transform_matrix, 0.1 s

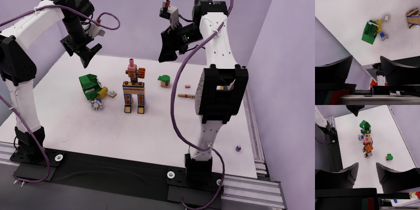R 305 -143 331, 21 83 -51, 97 -25 -2, 60. L 348 227 246, 32 6 -95, -50 -84 -23, 93. Camera -346 -219 727, 70 11 -71, 15 -99 0
right matrix: 0.146 0.967 0.209 0.305 0.489 -0.254 0.834 -0.143 0.860 -0.019 -0.510 0.331; gripper: 0.060
left matrix: 0.804 -0.501 0.319 0.348 -0.546 -0.835 0.065 0.227 0.233 -0.226 -0.946 0.246; gripper: 0.093

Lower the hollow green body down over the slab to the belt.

right matrix: 0.145 0.967 0.209 0.305 0.489 -0.254 0.834 -0.143 0.860 -0.019 -0.510 0.331
left matrix: 0.746 -0.643 0.175 0.354 -0.657 -0.753 0.033 0.231 0.110 -0.140 -0.984 0.209
